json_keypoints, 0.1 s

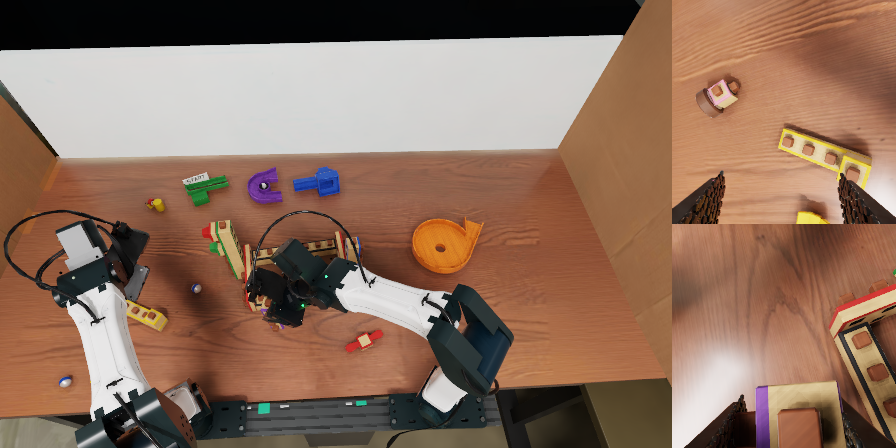R 194 94 140, 7 62 -78, 98 -17 -5, 43. L 253 392 214, 51 28 -82, -18 -89 -41, 57. Camera -150 -30 964, 56 -2 -83, -4 -100 0
{"right": {"points": [186.2, 18.8, 233.7, 163.6, 99.0, 141.8, 225.4, 88.4, 138.8]}, "left": {"points": [192.3, 358.6, 312.3, 246.2, 357.3, 198.4, 260.2, 426.1, 230.2]}}

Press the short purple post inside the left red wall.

{"right": {"points": [198.5, 35.0, 254.6, 212.8, 105.3, 157.9, 231.2, 97.6, 157.1]}, "left": {"points": [190.4, 364.5, 309.9, 243.2, 364.9, 195.4, 255.1, 434.3, 227.3]}}
